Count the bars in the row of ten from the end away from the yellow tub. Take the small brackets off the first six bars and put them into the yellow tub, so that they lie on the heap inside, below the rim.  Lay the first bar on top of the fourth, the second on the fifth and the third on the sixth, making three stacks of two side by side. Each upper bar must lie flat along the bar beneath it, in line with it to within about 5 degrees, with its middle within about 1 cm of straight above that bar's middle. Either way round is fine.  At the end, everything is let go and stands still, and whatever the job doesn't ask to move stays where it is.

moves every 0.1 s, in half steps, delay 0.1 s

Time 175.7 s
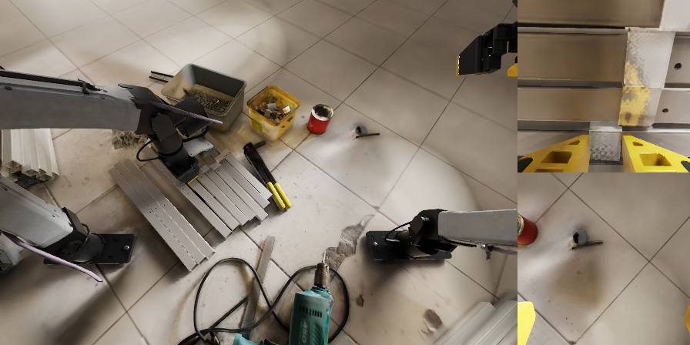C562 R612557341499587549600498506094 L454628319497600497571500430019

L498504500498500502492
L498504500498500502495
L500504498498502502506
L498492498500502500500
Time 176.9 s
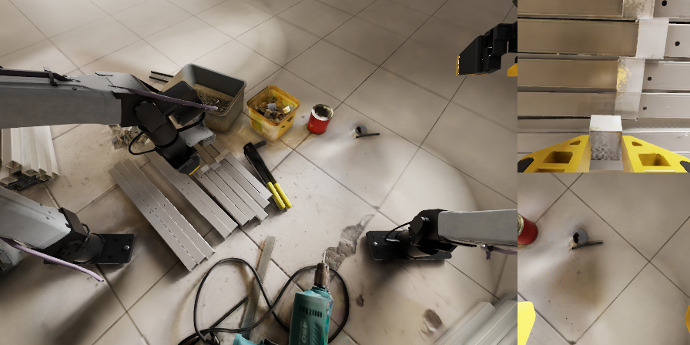C562 R612557341499587549600498506094 L460617324509599508571499430018

L571426558524506476500
L567440554520508482500
L585434566522508478500
L572438553520508482500
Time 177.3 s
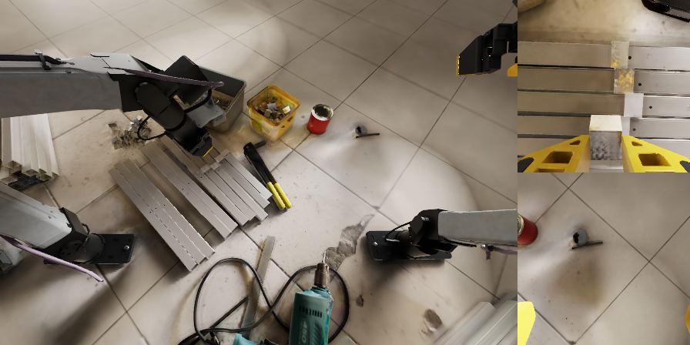C562 R612557341499587549600498506094 L469610333519597518571499430018

L572438551520508482500
L577436555522508480500
L587432564524508478500
L570440548520508482500
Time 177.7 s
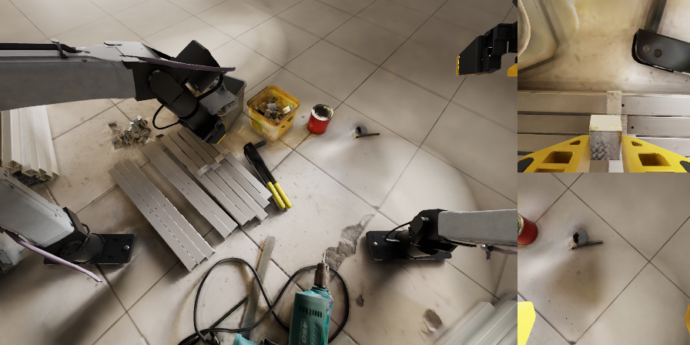C562 R612557341499587549600498506094 L478606341525594524570499429018

L570444550518508483500
L575444557520508482500
L586442568522508480500
L568446552518506483500
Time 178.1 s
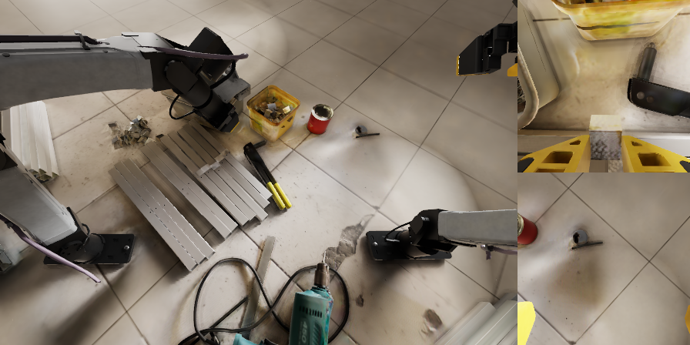C562 R612557341499587549600498506094 L487603349531591529569499428018

L565452554515506487500
L571454562513504487500
L576460571513504489500
L560464553511504491500
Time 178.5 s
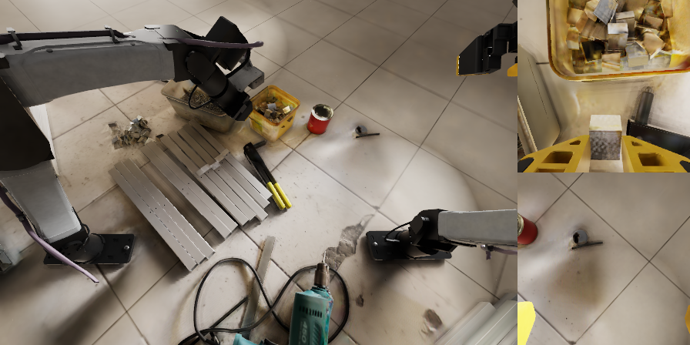C562 R612557341499587549600498506094 L496602357534588532569500428018

L555466555511502489500
L561466564513502489500
L566468572513502487500
L553474557511502491500
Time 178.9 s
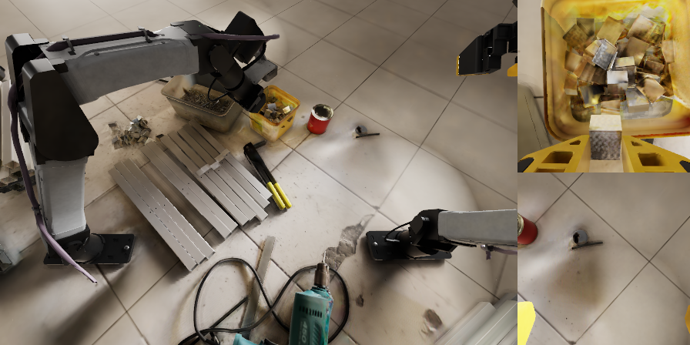C562 R612557341499587549600498506094 L505603365536587534569500427018

L542484542509502493500
L535486537511502491500
L531488533511502491500
L527486531511502493500
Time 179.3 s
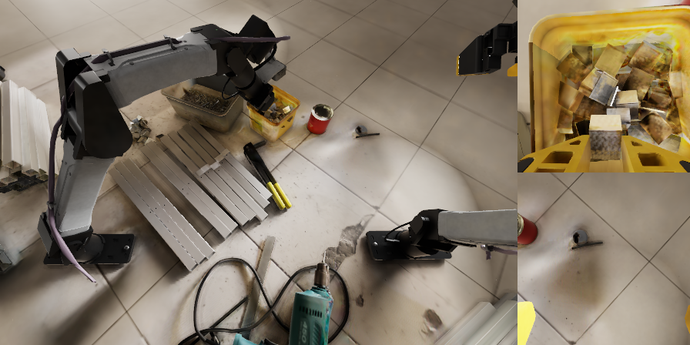C562 R612557341499587549600498506094 L510607370536587534569500427018

L527480531511502493500
L526474528511502491500
L522474524509502493500
L520476522509502493500
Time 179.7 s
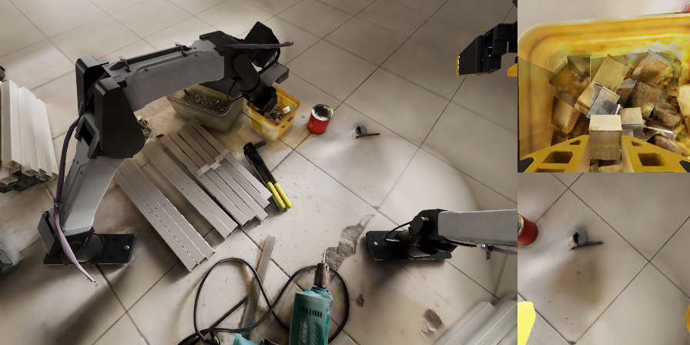C562 R612557341499587549600498506094 L513610373537587534569500427018

L520476522509502493500
L518478522509502493500
L516472520509502493500
L513470517509502493500
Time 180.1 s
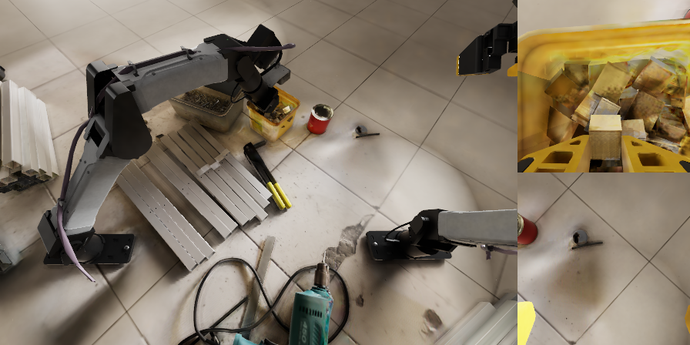C562 R612557341499587549600498506094 L514612374537586534569500427018

L511468515509502493500
L511468515509502493500
L511468515509502493500
L511468515509502493500
L509470513508502495500
L505478510506502497500
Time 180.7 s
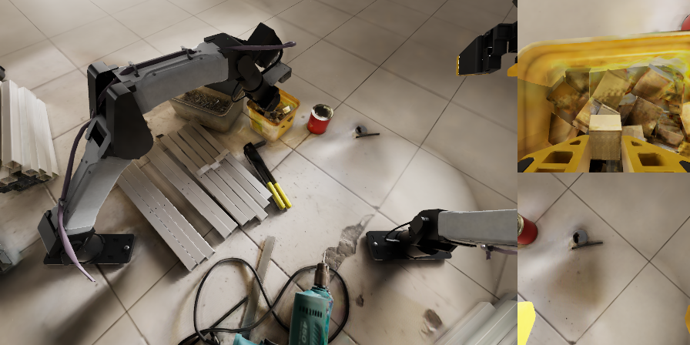C562 R612557341499587549600498506094 L515610375539585536568500427018

L503488506
L500496504
hold
L498504502
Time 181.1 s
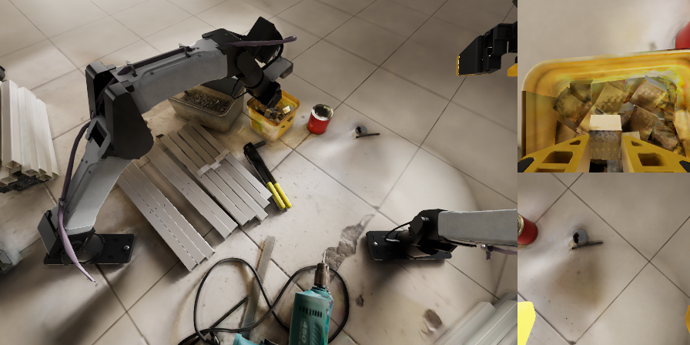C562 R612557341499587549600498506094 L516608376540584537568501427018

hold
hold
hold
hold
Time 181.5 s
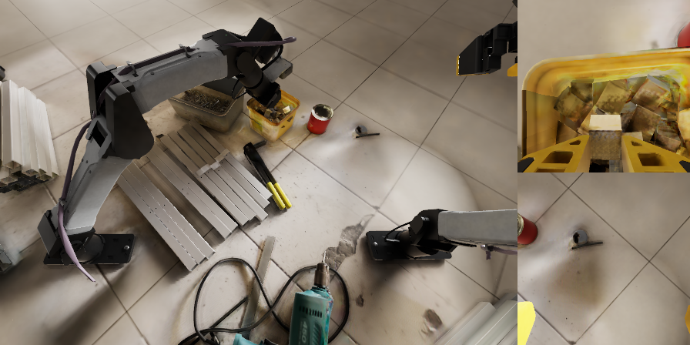C562 R612557341499587549600498506094 L516608376539584537568501427018

hold
L500498500500500500519
L500498500500500500519
L500498500500500500511
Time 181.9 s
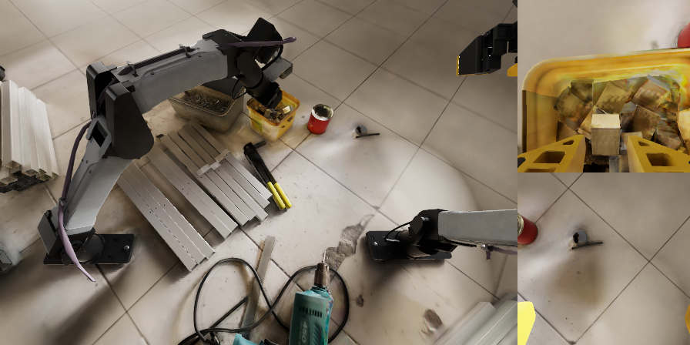C562 R612557341499587549600498506094 L516608376540584537568501427035

hold
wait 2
L489458487502502496500
L480416476507504491500
L458418456500504498500
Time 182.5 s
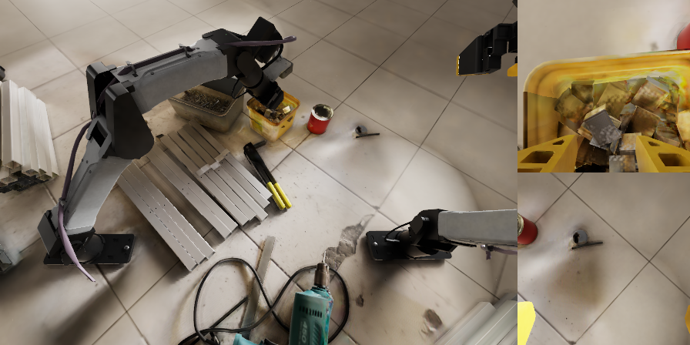C562 R612557341499587549600498506094 L515608376539584537568501427036

L445414441496502502500
L440426430492500505500
L436454426489500509500
L436472424487500511500
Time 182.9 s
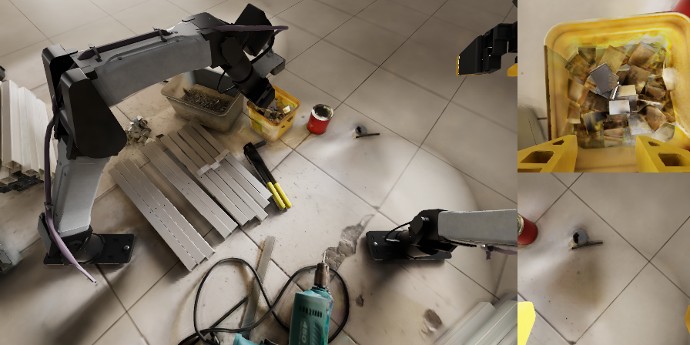C562 R612557341499587549600498506094 L507601368536587534568501426036

L437480420487498511500
L453474438493498505500
L451474439493498505500
L446478433491496507500
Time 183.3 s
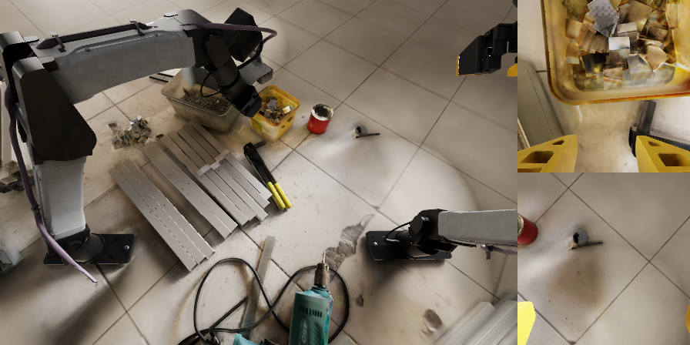C562 R612557341499587549600498506094 L498601359528592527568501426036

L437484422487496511500
L452482435492496505500
L455486436493498505500
L450496429491498509500
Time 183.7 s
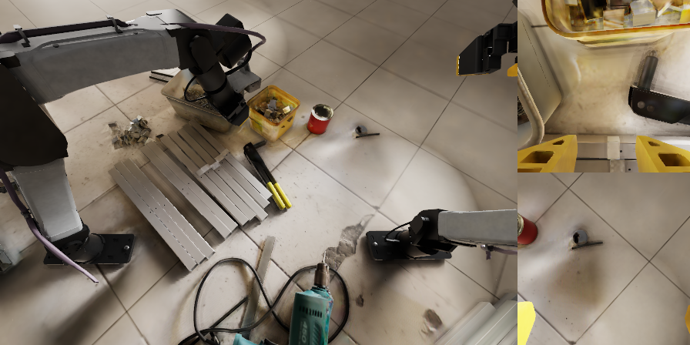C562 R612557341499587549600498506094 L489602351522595521569500427036

L441504420487498513500
L453498436491498509500
L455502440491498507500
L450510433491498509500
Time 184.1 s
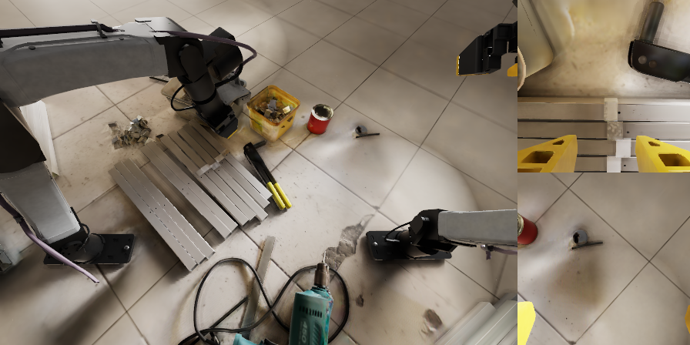C562 R612557341499587549600498506094 L481605342514598513569500428036

L446514429489498511500
L446518429489498513500
L444522429489498513500
L453516438491498511500
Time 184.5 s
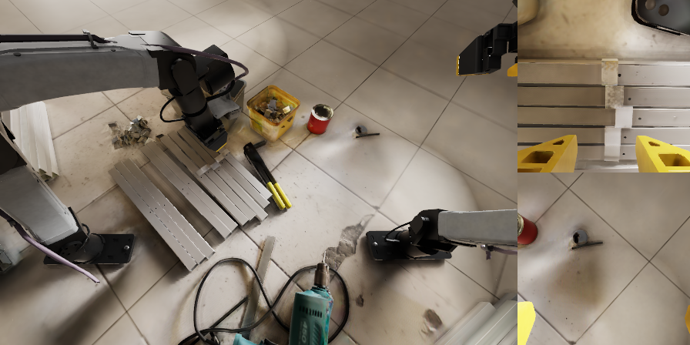C562 R612557341499587549600498506094 L472611333506600505570500428036

L453518440489498511500
L451522439489498513500
L447530437487498513500
L453532442489498513500
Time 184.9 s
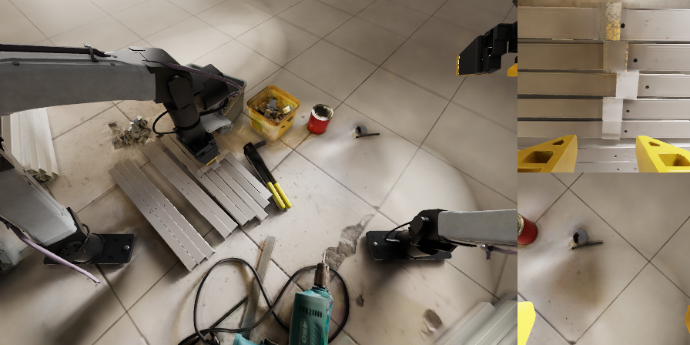C562 R612557341499587549600498506094 L465617326498600498570500429036

L468518455493500507500
L479516466
L484518473
L488512477
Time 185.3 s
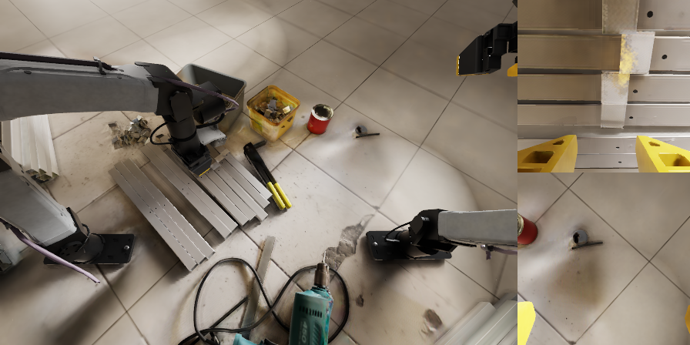C562 R612557341499587549600498506094 L462621322494600494570500429036

L492510479
L495512484
L496510482
L494512479500498498500
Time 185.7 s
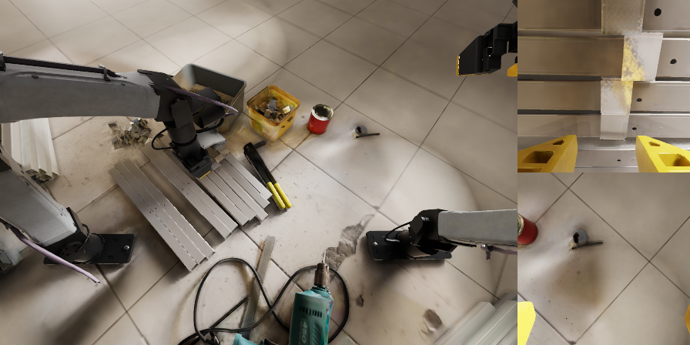C562 R612557341499587549600498506094 L461624322494600495570500429036

L496512482
L494512481
L494514481
L494518481500500500500
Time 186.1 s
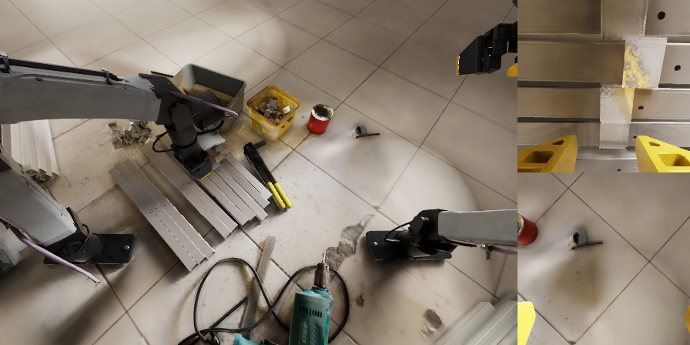C562 R612557341499587549600498506094 L462626322495600496570500429036

L492514481
L492514481
L495512484500500500500
L495512484
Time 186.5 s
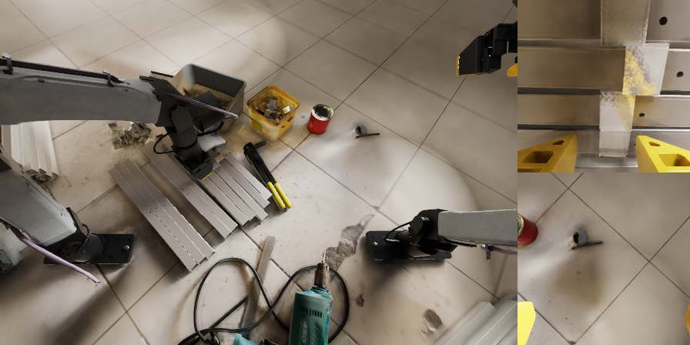C562 R612557341499587549600498506094 L462627323497600497570500429036

L492512479
L490510479
L490508479
L490508479
L492508479
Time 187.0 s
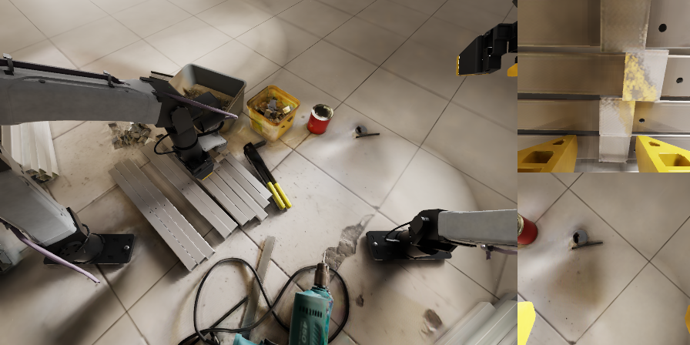C562 R612557341499587549600498506094 L462628323497600497570500429036

L493504483
L493504485
L493504489
L493504491
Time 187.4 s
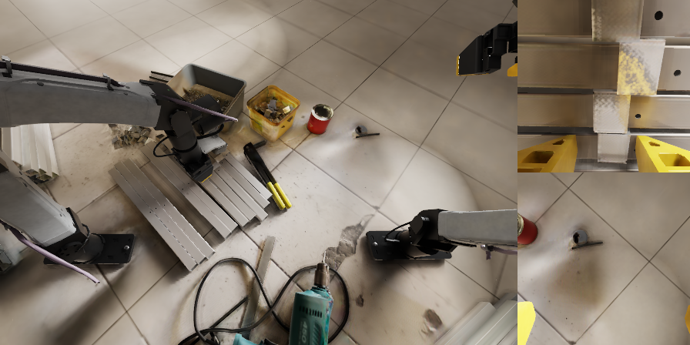C562 R612557341499587549600498506094 L462628322497600497570500429036

L495504493
L496504496
L496504496
L496504496
L496504496500500502495
L496504496498500502495
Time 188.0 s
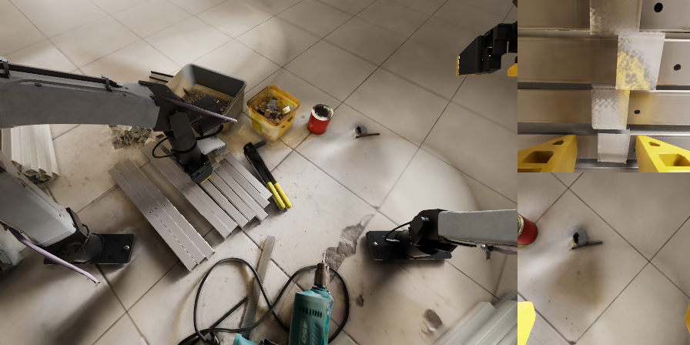C562 R612557341499587549600498506094 L462628321497600497570500429034

L496504498498500502491
L496504500498500502491
L496504500500500502491
L496504500500500502491
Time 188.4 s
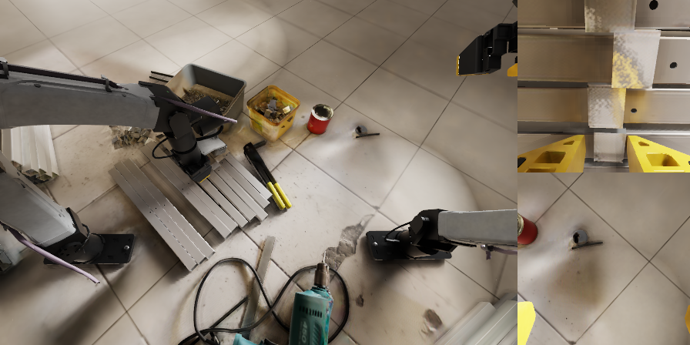C562 R612557341499587549600498506094 L462628321497600497570500429024

L496504502500500502491
L496504500498500502491
L498504500498500502492
L498504500498500502495
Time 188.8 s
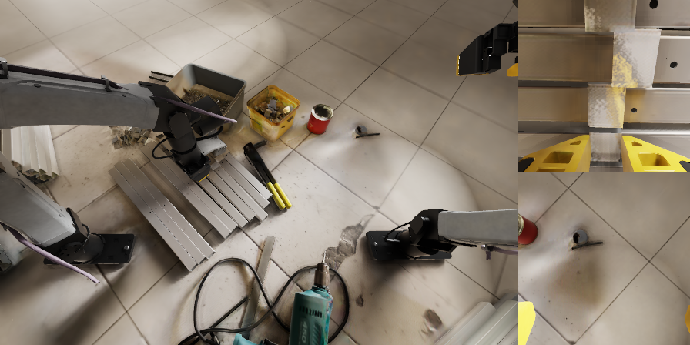C562 R612557341499587549600498506094 L462628320497600497570500429018

L498504502500500500495
L496494500500500500506
L492484495
L496466500505500494500
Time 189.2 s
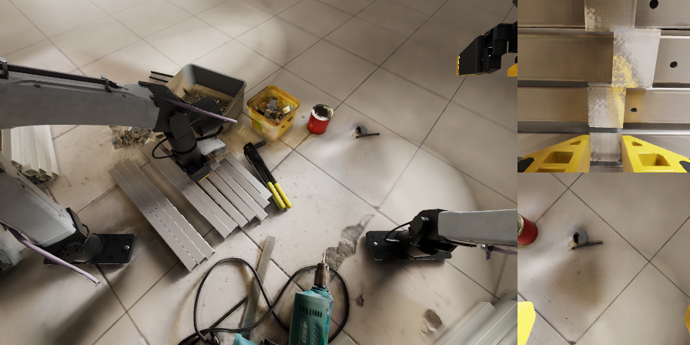C562 R612557341499587549600498506094 L462628320497600497570500429018

L500448504511500489500
L530420529522500476500
L556396551533502465500
L578388573538504461500
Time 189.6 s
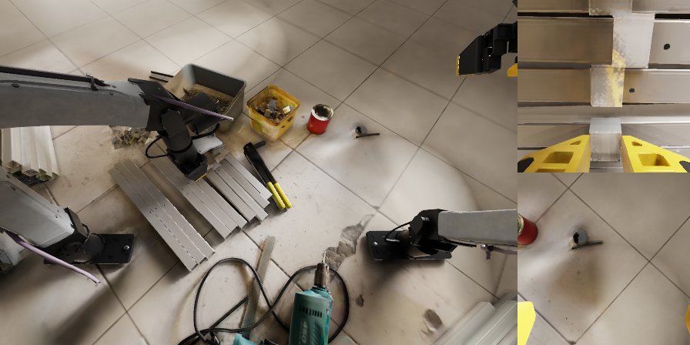C562 R612557341499587549600498506094 L461624320499600499570500429018

L596380591542504458500
L592388590537504463500
L581402583531504469500
L573418581526504474500
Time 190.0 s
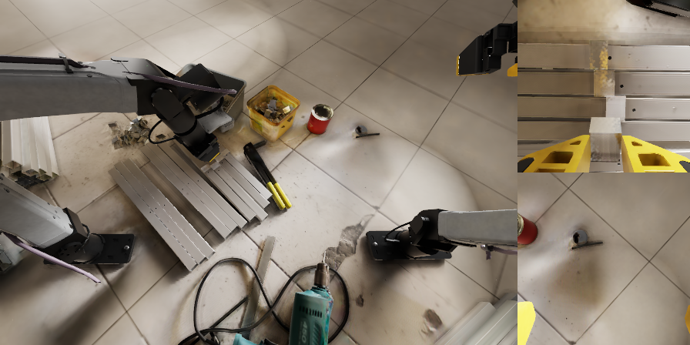C562 R612557341499587549600498506094 L473611330517597515569499428018

L571432579524504478500
L572438577524504478500
L571434579524504478500
L571436581522504480500
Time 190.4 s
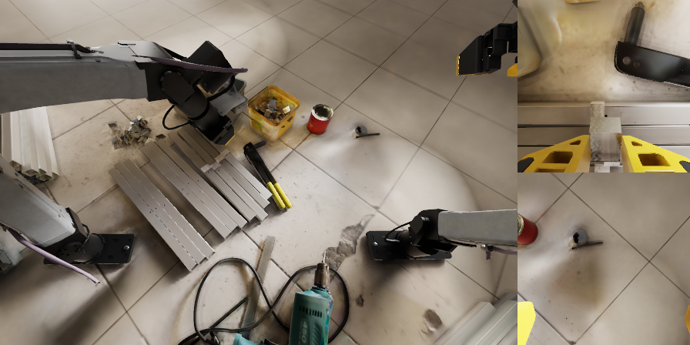C562 R612557341499587549600498506094 L485605340527593524567499426018

L573442583520504480500
L573446583520502482500
L573456581516502483500
L575460581515502485500
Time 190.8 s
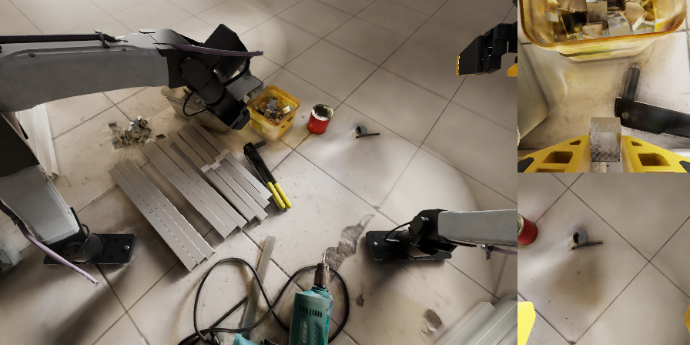C562 R612557341499587549600498506094 L494602350533590529567500426018

L573464579513502487500
L570472574511502489500
L570478572511502489500
L566480568511502489500
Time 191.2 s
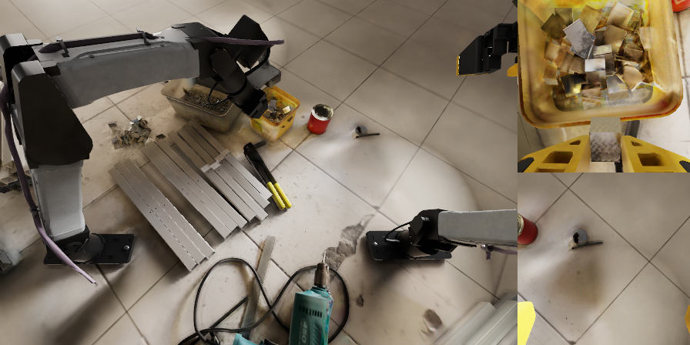C562 R612557341499587549600498506094 L506602360536588532566500425018

L548478552509500491500
L535486541509500491500
L527490537509500491500
L525492534509502491500
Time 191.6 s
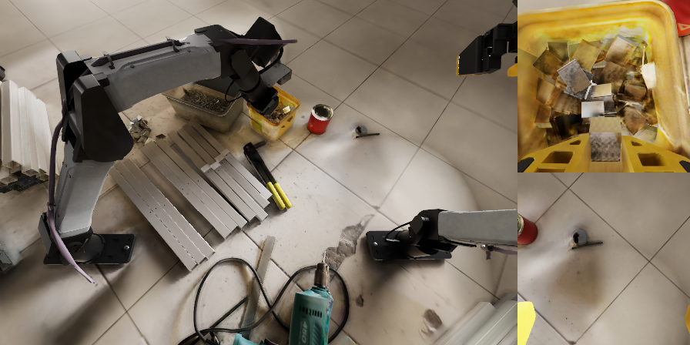C562 R612557341499587549600498506094 L513606366536587532566500425018

L523492532509500493500
L521488532509500493500
L521482530509500491500
L518478528509500491500
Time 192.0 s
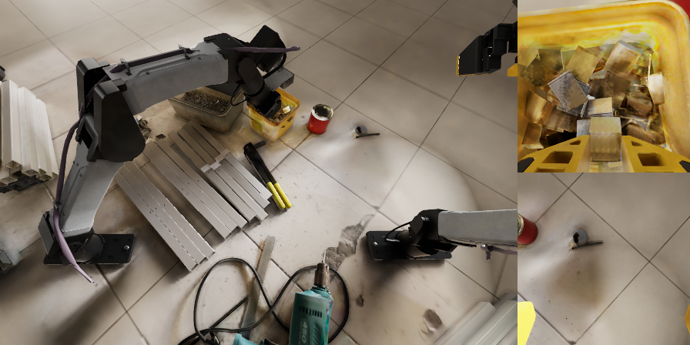C562 R612557341499587549600498506094 L515610368536588532566500425018

L518478528509500491500
L520478528509500491500
L520478528509500491500
L516476525509500491500
